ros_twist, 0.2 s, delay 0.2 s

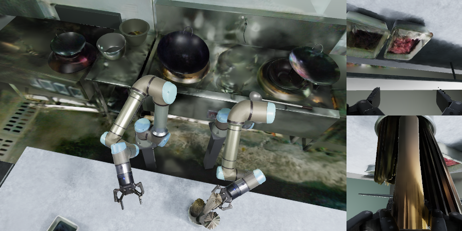R -608 -39 299, -31 91 -28, -95 -32 -2, 47. L -581 373 399, -88 -13 -46, 11 -99 7, 87. Camera -848 204 1561, 56 -8 -83, -14 -99 0

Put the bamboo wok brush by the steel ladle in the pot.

right_twist: {linear: {x: 0.003, y: 0.002, z: -0.066}, angular: {x: 0.00, y: 0.00, z: 0.00}}
right_gripper: {position: 0.007}
left_twist: {linear: {x: 0.000, y: 0.000, z: 0.000}, angular: {x: 0.00, y: 0.00, z: 0.00}}
left_gripper: {position: 0.087}
